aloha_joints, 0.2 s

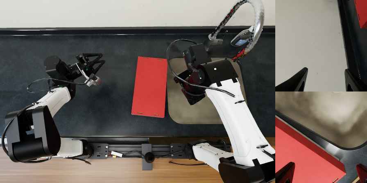R joints 14 84 80 -78 1 73, 265 -187 185, 12 2 -99, -85 -51 -11, 77. L joints 11 98 44 41 68 103, 405 170 188, 54 -84 -9, -4 8 -100, 50. Camera 90 1 780, 26 1 -96, 0 -100 -1
[0.198, 1.705, 0.759, 0.719, 1.179, 1.804, 0.52, 0.245, 1.460, 1.389, -1.369, 0.010, 1.269, 0.80]

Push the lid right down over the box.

[0.198, 1.705, 0.759, 0.719, 1.179, 1.804, 0.52, 0.238, 1.440, 1.390, -1.369, -0.006, 1.261, 0.80]
